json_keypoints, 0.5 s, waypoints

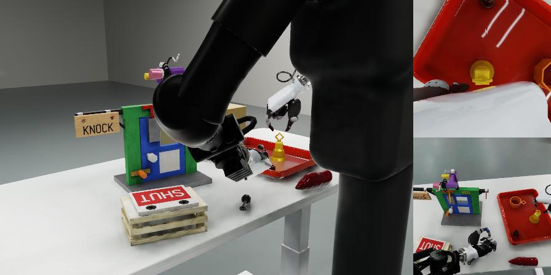R 440 -298 101, -10 14 -99, 80 60 0, 37, tips -29 102 192, -36 168 215, -42 112 160, -63 117 152, -84 123 145. L 354 -20 98, 92 -38 10, -18 -63 -76, 13, tips 23 124 188, 24 175 198, 32 129 148, 54 134 141, 75 138 136. Camera -334 658 391, 74 -62 -25, -64 -77 0
{"right": {"points": [452.3, -314.9, 219.7, 417.6, -315.3, 101.4, 463.1, -281.0, 101.6], "thumb": [-28.7, 102.2, 192.5], "index": [-36.2, 167.6, 214.9], "middle": [-42.2, 112.4, 160.4], "ring": [-63.0, 117.2, 152.1], "little": [-83.8, 122.6, 145.1]}, "left": {"points": [243.8, 25.3, 86.7, 351.5, -30.0, 85.6, 357.3, -9.4, 110.7], "thumb": [22.6, 123.9, 188.0], "index": [24.0, 174.7, 197.7], "middle": [32.2, 129.2, 147.6], "ring": [53.9, 133.9, 141.5], "little": [75.3, 137.8, 135.7]}}

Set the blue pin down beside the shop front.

{"right": {"points": [452.4, -314.9, 219.9, 415.5, -317.1, 101.5, 465.5, -279.6, 101.8], "thumb": [-28.7, 102.6, 192.4], "index": [-36.2, 167.4, 214.9]}, "left": {"points": [289.1, 59.7, 78.9, 372.3, -23.8, 103.5, 369.8, -18.3, 122.6], "thumb": [22.6, 123.8, 188.0]}}
